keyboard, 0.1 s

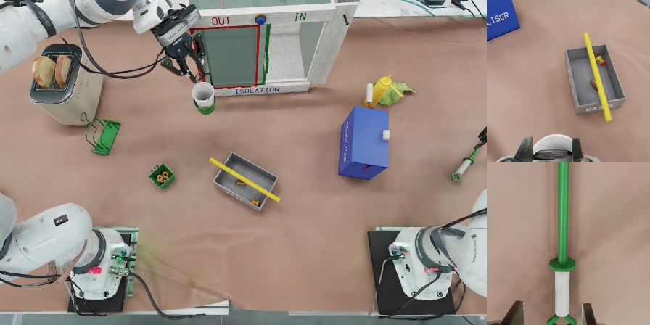R 811 936 362, -21 96 -20, 70 0 -71, 49. L -141 695 509, 43 82 -37, -64 -1 -77, 32. Camera 1037, -1 94 33, 100 1 0

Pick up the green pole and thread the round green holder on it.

R> f3 s2 L> x32
